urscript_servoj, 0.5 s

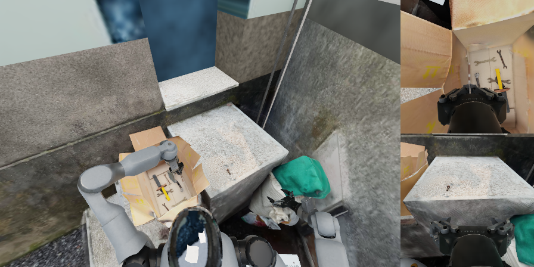R joints -144 49 111 122 54 -31 -48, 296 -464 345, 75 29 -59, 37 -93 1, 102. L joints 119 58 -77 -97 -24 -19 61, 474 100 324, 4 -14 -99, -33 93 -14, 5. Camera -75 -17 1319, 67 -3 -74, -7 -100 -2
servoj([-2.5075, 0.8514, 1.9372, 2.1303, 0.9416, -0.5402, -0.8405]) # right
rq_move(0) # right
servoj([2.0700, 1.0204, -1.3507, -1.6964, -0.4242, -0.3350, 1.0704]) # left
rq_move(243) # left

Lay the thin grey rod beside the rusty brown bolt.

servoj([1.9778, 1.1266, -1.5317, -1.6283, -0.6318, -0.2290, 1.1629]) # left
rq_move(255) # left
